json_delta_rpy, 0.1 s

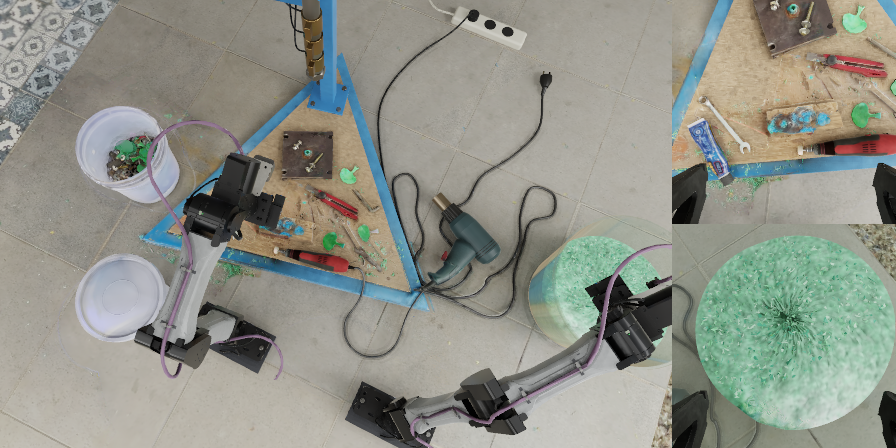R 419 -522 300, 47 -33 -82, -57 -82 0, 89. L 288 263 318, 43 7 -90, 12 -99 -2, 89. Camera 77 -31 1291, 23 11 -97, 44 -90 0

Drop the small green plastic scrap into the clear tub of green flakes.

{"right": {"position": {"x": 0.3, "y": 0.0, "z": -0.7}, "grip": 1.00}}
